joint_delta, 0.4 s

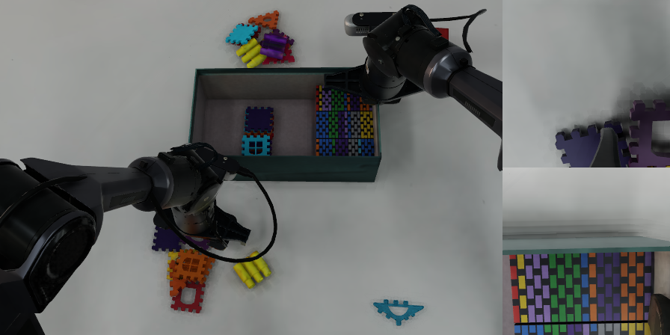R joints 30 130 -101 -13 54 38, 448 -91 77, 24 -1 -97, -1 -100 0, 2. L joints -32 110 -46 15 33 -25, 245 187 24, 3 14 -99, -34 -93 -14, 61. Camera -12 24 856, 40 9 -91, 3 -100 -8

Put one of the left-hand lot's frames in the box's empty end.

R500500500500500500498 L499508506506488489501
